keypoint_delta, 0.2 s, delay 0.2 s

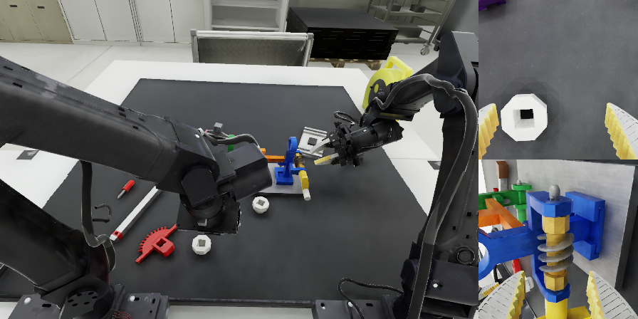R 222 426 515, -87 50 1, 50 87 -1, 35. L -37 436 305, 3 93 37, 100 0 -7, 63. Camera 522, 2 65 76, 100 -4 0

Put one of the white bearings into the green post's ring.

R500500500502504500498496500 L483506491503506484494507479
